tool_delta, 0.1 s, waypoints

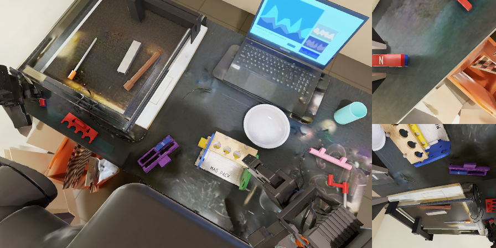R 166 585 60, -44 64 63, -48 -76 44, 33. L -597 859 358, -7 96 26, -96 0 -27, 33. Camera 899, 0 96 28, 100 0 0

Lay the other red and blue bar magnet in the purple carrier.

R500500500500500500501 L501499507500500501501
